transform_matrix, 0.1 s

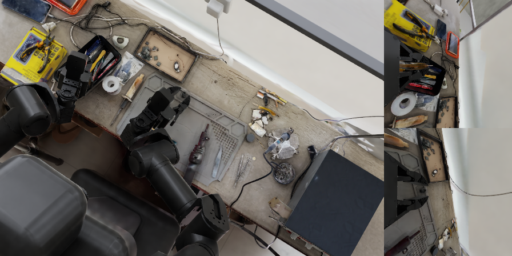R 455 -28 41, 76 -17 -63, -24 -97 -3, 31. L 397 284 73, 66 34 -67, 23 -94 -25, 9. Camera 219 -201 1363, 12 7 -99, 50 -87 0
right matrix: 0.606 -0.236 0.759 0.455 -0.168 -0.971 -0.168 -0.028 0.777 -0.025 -0.629 0.041; gripper: 0.031
left matrix: 0.718 0.230 0.657 0.397 -0.009 -0.941 0.339 0.284 0.696 -0.250 -0.674 0.073; gripper: 0.009

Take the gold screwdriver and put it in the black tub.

right matrix: 0.611 -0.236 0.756 0.457 -0.150 -0.972 -0.182 -0.030 0.777 -0.002 -0.629 0.039; gripper: 0.032
left matrix: 0.721 0.238 0.651 0.399 -0.008 -0.936 0.351 0.285 0.693 -0.258 -0.673 0.066; gripper: 0.004
